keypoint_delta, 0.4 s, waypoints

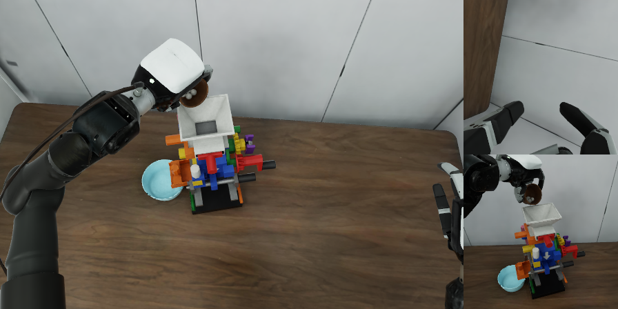R 375 630 260, -4 43 90, -21 -89 41, 39, tips -6 127 182, -7 184 178, -16 123 108, -30 128 112, -51 130 118. L -82 616 441, 5 98 22, 82 -16 55, 63, tips 52 119 170, 48 202 164, 39 129 100, 54 131 101, 76 130 103. Camera 1005, 0 90 44, 100 0 0

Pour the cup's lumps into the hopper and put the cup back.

R499500500503503498499494502t500500500i500500500m500500500 L520511471434493515509478569t500500500i500500500
